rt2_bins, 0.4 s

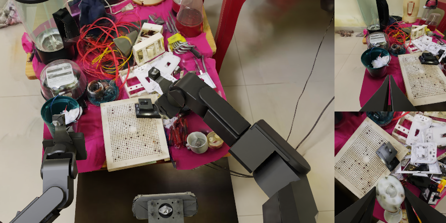R 561 -28 143, 32 30 -90, 73 -68 3, 49. L 454 237 202, 91 0 -41, 0 -100 0, 2. Camera -110 10 1094, 56 -3 -83, -6 -100 0

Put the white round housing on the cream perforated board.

0 129 218 121 126 124 146 238 128 128 128 128 128 128 249
